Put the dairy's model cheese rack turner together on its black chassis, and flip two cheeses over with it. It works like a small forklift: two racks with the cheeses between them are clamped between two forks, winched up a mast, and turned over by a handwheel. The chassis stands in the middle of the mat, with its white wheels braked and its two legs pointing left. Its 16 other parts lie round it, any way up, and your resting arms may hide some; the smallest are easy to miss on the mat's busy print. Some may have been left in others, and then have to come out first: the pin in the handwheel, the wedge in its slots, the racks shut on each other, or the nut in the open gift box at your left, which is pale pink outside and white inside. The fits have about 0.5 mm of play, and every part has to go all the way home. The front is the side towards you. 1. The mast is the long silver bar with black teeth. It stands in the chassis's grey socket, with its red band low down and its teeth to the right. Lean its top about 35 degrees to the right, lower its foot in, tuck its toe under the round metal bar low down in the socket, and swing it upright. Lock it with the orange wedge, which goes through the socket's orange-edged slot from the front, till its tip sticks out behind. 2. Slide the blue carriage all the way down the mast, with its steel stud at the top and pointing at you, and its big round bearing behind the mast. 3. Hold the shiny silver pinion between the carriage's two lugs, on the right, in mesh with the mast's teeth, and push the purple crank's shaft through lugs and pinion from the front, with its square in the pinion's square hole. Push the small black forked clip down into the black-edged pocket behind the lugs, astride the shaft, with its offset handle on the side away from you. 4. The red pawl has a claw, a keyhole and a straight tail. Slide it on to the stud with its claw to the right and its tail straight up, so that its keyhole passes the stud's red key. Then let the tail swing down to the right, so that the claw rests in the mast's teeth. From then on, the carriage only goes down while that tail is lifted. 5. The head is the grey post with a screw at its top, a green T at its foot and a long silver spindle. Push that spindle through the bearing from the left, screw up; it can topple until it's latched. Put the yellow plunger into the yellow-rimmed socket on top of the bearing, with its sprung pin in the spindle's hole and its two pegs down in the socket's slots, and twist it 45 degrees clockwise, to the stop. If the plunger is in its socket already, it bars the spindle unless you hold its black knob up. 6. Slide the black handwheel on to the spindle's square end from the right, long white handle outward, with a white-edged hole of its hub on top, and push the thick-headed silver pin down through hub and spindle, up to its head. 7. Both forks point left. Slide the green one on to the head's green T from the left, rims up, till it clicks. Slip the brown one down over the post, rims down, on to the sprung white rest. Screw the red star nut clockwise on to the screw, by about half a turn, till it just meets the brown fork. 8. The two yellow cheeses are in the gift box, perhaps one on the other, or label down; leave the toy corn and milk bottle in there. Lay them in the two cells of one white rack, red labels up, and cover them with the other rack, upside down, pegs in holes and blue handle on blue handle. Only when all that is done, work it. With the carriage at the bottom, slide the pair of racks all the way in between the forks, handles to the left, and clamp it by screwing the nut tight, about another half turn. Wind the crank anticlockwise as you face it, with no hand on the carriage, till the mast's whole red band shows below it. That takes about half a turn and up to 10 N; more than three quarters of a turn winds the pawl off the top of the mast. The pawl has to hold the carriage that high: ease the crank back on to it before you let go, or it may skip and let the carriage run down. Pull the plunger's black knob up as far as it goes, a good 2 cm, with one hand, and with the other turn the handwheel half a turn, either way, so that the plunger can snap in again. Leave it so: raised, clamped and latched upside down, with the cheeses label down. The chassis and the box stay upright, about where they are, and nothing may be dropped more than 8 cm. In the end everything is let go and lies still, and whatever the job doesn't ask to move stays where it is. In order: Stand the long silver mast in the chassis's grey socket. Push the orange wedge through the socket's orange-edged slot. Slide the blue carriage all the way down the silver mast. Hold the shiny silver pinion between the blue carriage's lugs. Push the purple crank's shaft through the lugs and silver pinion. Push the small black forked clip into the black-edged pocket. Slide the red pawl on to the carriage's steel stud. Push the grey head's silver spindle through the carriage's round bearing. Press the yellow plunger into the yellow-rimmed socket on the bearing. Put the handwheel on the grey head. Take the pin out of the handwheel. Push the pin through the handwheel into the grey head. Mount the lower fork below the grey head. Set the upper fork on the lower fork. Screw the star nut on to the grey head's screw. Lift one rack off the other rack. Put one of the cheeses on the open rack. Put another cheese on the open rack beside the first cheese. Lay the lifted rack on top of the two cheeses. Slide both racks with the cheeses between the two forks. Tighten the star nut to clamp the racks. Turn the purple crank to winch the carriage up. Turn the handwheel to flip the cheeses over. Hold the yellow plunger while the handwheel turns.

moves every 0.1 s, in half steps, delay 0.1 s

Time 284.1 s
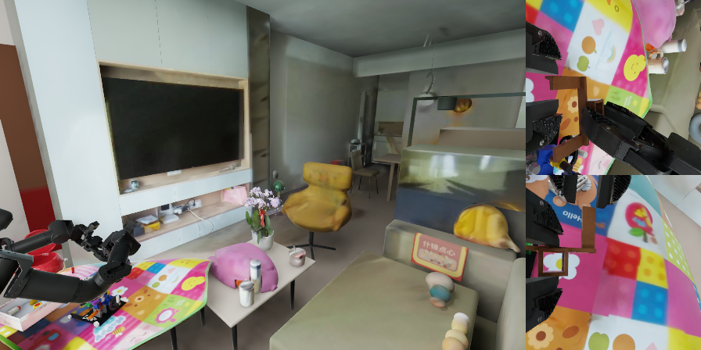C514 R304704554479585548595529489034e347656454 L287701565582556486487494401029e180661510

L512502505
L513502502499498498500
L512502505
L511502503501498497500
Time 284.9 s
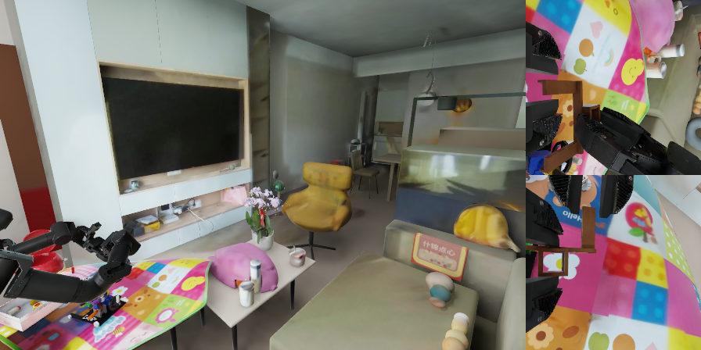C514 R304704554479585548595529489034e347656454 L290701566583554488489494401029e182663510

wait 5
L512510498
L520518495
L515516494
L512512498
L513512499
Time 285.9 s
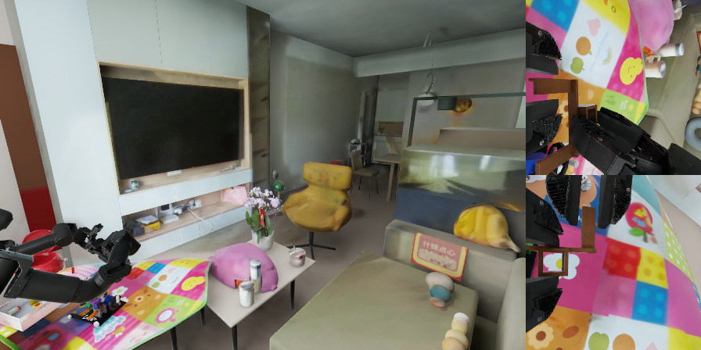C514 R304704554479585548595529489034e347656454 L293704566583554488489494401029e184664510

L514510497
L509508500
L508508502
L508508502
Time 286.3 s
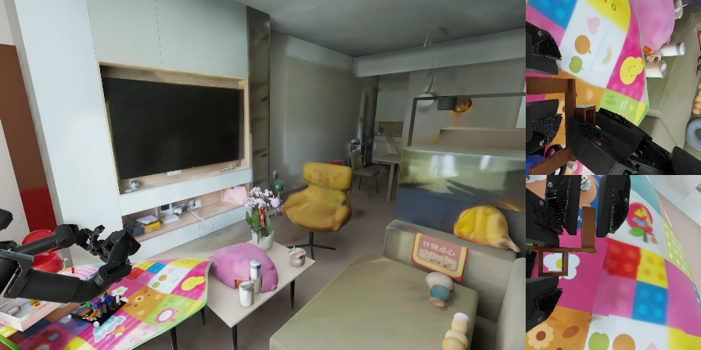C514 R304704554479585548595529489034e347656454 L295706565583554488489494401029e186664510

L509506500
L509506500
L504504500
L501502502500500500471
